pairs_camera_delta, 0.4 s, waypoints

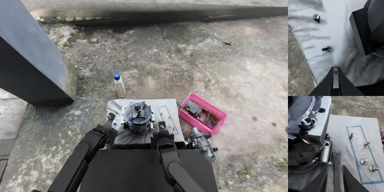R 70 172 637, -13 -33 94, 99 -13 9, 26. L -162 184 668, 18 7 98, 92 34 -19, 8. Base. Camera 934, 1 -50 -87

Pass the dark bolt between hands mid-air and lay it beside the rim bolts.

R: position x=+6 y=+10 z=+3 rotation rx=-1.1 ry=+0.7 rz=-0.1 grip=+1 | L: position x=-1 y=+1 z=+3 grip=-8 | base forward=+0 left=+0 turn_left=+0.0
